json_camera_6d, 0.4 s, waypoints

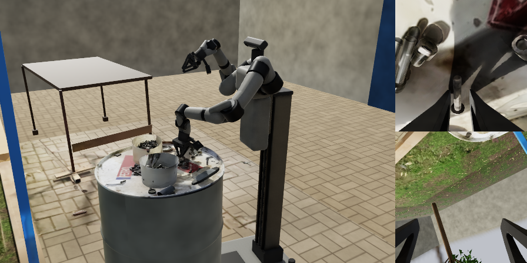R -70 -329 2059, -74 67 -1, 0 -1 -100, 90. L -85 118 1984, -15 89 42, -56 28 -78, 20. Camera 806, 0 -94 -34
{"right": {"position": [-0.070, -0.329, 2.059], "rotation": [0.674, 0.738, -0.010, -0.003, -0.011, -1.000], "gripper": 0.090}, "left": {"position": [-0.085, 0.118, 1.984], "rotation": [0.817, 0.354, -0.454, -0.555, 0.276, -0.785], "gripper": 0.020}}

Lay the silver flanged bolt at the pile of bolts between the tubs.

{"right": {"position": [-0.070, -0.329, 2.059], "rotation": [0.674, 0.738, -0.010, -0.003, -0.011, -1.000], "gripper": 0.089}, "left": {"position": [-0.084, 0.123, 1.986], "rotation": [0.814, 0.353, -0.461, -0.562, 0.279, -0.779], "gripper": 0.020}}
